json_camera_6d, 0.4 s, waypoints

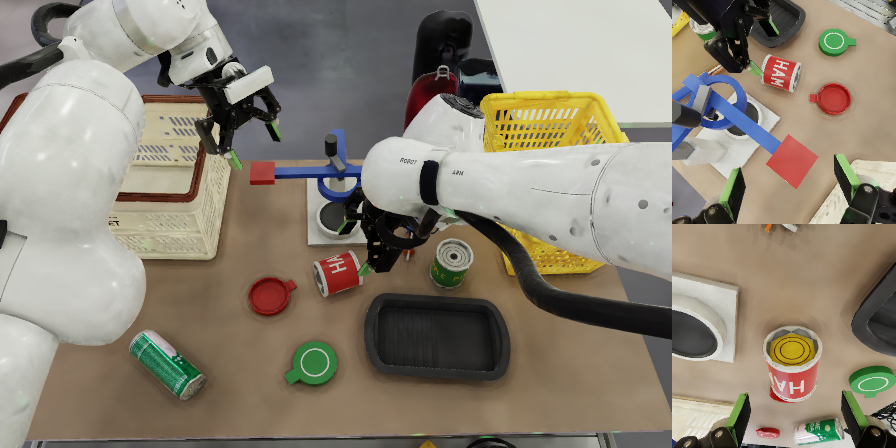R 29 54 897, -42 63 65, 36 77 -52, 88. L -135 -122 874, 41 79 45, -68 60 -43, 88. Camera 864, 2 -57 -82
{"right": {"position": [0.029, 0.054, 0.897], "rotation": [0.831, -0.016, 0.556, 0.362, 0.774, -0.519], "gripper": 0.088}, "left": {"position": [-0.135, -0.122, 0.874], "rotation": [0.610, 0.135, -0.781, -0.680, 0.595, -0.428], "gripper": 0.088}}

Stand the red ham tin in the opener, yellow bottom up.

{"right": {"position": [0.024, 0.059, 0.902], "rotation": [0.832, -0.018, 0.554, 0.363, 0.773, -0.521], "gripper": 0.087}, "left": {"position": [-0.135, -0.122, 0.873], "rotation": [0.615, 0.136, -0.777, -0.679, 0.594, -0.433], "gripper": 0.048}}
